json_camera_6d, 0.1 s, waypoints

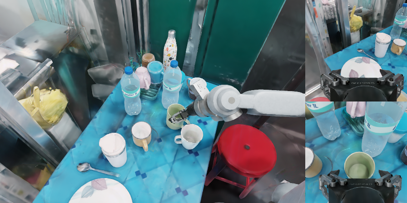R 109 54 850, -34 19 92, 79 -47 39, 102. L -131 348 417, -39 -17 91, 88 -37 31, 102. Camera 780, 0 -63 -78
{"right": {"position": [0.109, 0.054, 0.850], "rotation": [-0.509, -0.860, -0.016, 0.789, -0.474, 0.391], "gripper": 0.102}, "left": {"position": [-0.131, 0.348, 0.417], "rotation": [-0.281, -0.915, -0.290, 0.877, -0.368, 0.309], "gripper": 0.102}}

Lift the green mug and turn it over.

{"right": {"position": [0.102, 0.059, 0.869], "rotation": [-0.508, -0.862, -0.012, 0.792, -0.472, 0.387], "gripper": 0.102}, "left": {"position": [-0.131, 0.347, 0.417], "rotation": [-0.282, -0.914, -0.291, 0.877, -0.369, 0.309], "gripper": 0.102}}
